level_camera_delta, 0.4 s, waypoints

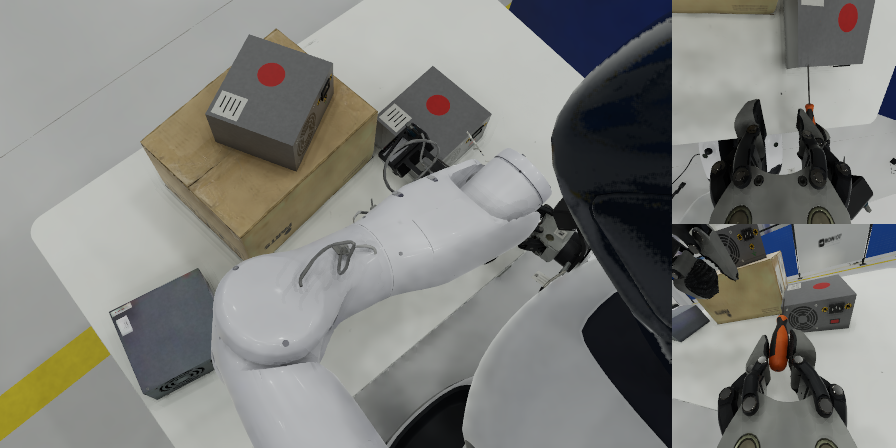R 271 981 405, -77 2 64, 62 23 75, 24. L 163 908 399, -8 89 45, 72 -26 64, 41. Camera 1082, 0 93 36, 100 0 0

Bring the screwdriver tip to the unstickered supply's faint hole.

R455480465522494479476 L494496480496488494501
